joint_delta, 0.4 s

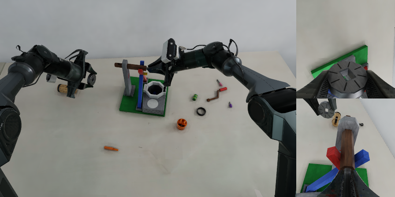R joints 14 130 -103 68 55 -106, 493 -12 183, 24 85 -47, 97 -20 14, 10. L joints 7 118 -89 -35 50 -46, 481 215 150, 37 -40 -84, 81 -31 50, 46. Camera -2 27 714, 56 -3 -83, -5 -100 0

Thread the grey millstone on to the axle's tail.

R500500500500500500490 L417551317615546248489
